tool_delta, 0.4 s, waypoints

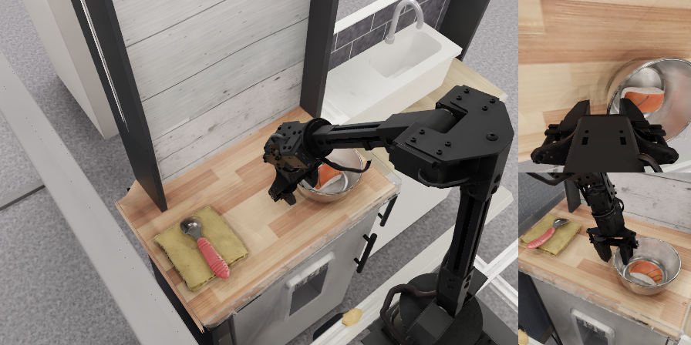R 66 673 431, 19 97 15, 77 -24 59, 34. Camera 707, 0 83 56, 100 0 0

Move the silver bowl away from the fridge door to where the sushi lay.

R500499500500499501466
